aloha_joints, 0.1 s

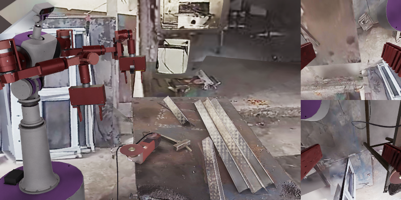R joints 30 50 -4 -99 95 90 -39, 516 -299 148, 9 -2 -100, 99 13 9, 92. L joints -16 56 -16 -98 -88 104 21, 558 305 156, 7 0 -100, -99 -11 -7, 92. Base. Head 0 32. Camera 1161 -1769 816, -22 91 -34, 97 23 0
[-0.277, 0.973, -0.286, -1.717, -1.530, 1.812, 0.358, 1.00, 0.522, 0.868, -0.073, -1.732, 1.660, 1.579, -0.679, 1.00, 0.000, 0.000, 0.000, 0.000, 0.565]

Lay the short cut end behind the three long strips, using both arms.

[-0.277, 0.973, -0.286, -1.717, -1.530, 1.812, 0.358, 1.00, 0.522, 0.867, -0.073, -1.732, 1.660, 1.579, -0.679, 1.00, 0.010, -0.003, 0.011, 0.000, 0.566]
